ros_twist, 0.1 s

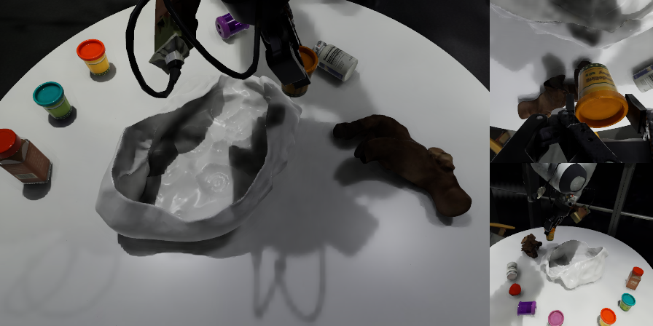R 675 116 199, -3 43 -90, -99 -10 -2, 51. Camera 1008 52 563, -46 0 -89, -1 100 0

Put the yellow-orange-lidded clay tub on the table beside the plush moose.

twist: {linear: {x: -0.058, y: 0.131, z: 0.000}, angular: {x: 0.01, y: 0.00, z: 0.45}}
gripper: {position: 0.011}
